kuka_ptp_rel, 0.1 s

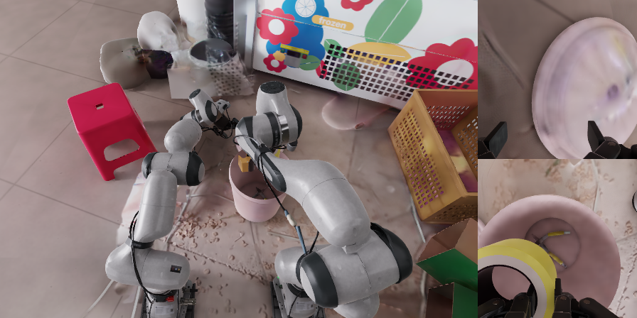R joints 3 -27 14 -131 4 102 109, 380 -133 395, -4 -5 -100, -99 10 3, 22. L joints -9 64 -5 -58 -32 122 8, 755 -18 65, -3 -52 -85, -3 -85 52, 89. Camera -186 2 1274, 54 -3 -84, -3 -100 2

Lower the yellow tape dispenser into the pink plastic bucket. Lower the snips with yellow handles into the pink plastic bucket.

R: GRIP(0.0)
L: PTP_REL {A1 0.06, A2 -0.02, A3 -0.03, A4 -0.03, A5 0.08, A6 -0.13, A7 0.20}
L: GRIP(89.1)
